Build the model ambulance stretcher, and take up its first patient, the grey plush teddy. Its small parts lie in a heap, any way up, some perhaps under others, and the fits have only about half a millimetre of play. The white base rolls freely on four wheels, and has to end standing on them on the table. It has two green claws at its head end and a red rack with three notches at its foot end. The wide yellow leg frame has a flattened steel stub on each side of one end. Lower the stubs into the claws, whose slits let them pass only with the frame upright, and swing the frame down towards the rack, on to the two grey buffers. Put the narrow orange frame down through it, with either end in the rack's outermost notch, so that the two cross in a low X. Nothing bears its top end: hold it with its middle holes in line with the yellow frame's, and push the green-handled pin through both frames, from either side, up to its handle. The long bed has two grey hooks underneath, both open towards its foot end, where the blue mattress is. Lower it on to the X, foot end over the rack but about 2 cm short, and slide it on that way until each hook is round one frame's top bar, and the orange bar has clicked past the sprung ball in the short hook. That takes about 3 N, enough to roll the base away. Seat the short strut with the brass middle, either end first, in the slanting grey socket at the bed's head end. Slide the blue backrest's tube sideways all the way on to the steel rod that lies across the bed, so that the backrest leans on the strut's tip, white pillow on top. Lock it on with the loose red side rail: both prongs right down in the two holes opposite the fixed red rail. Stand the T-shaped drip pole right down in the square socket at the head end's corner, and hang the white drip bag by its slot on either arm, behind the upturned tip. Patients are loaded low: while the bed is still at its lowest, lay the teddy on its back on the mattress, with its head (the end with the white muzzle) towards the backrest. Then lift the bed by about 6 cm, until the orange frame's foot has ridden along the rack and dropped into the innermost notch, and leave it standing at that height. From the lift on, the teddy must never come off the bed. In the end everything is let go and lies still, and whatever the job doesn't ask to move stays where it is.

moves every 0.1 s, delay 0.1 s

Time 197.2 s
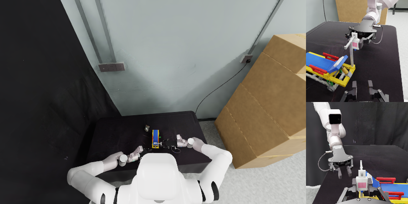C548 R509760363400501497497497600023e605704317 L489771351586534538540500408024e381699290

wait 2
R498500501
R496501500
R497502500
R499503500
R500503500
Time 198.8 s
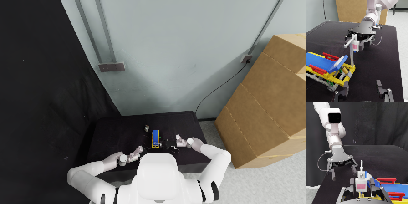C548 R508761364400501497497497600032e605705318 L489771351586534538540500408059e381698290

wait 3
R505501500 L490501513497495503500
R509501500 L481502525493489506500
R508501501 L486498521496492504500
R515500502 L489497521497492504500
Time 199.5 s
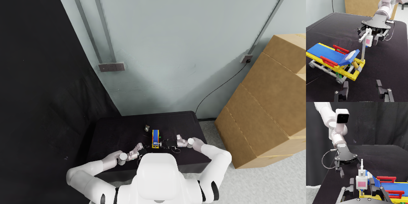C548 R510761363400501497497497600032e605705317 L484772358580541544549497413059e380697290

R523500502 L484501528494489506500
R519501503 L489497522497493504500
R522501503 L492497523497493503500
R531501503 L489501530495489505500
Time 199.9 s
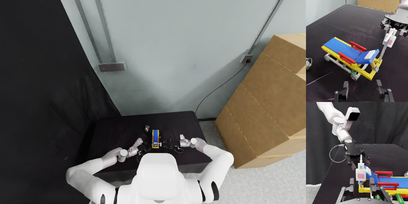C548 R518761363400500496496497600032e607704315 L479773367571550550560494421059e381696292

R529503505 L492498527497492505500
R513502503 L494498527496493504500
R503500501 L491500534495490505500
Re501504496 L493497531497492505500e508505512
